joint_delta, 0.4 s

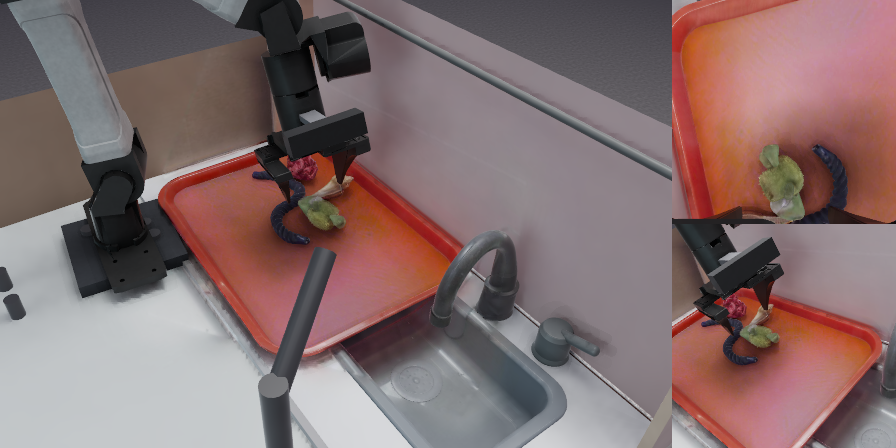R joints -18 82 52 -49 13 77, 251 -77 68, 11 -28 -95, -99 8 -13, 74. Camera -44 -704 557, 36 69 -63, 88 -47 0

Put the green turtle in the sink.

R487538472565501488500
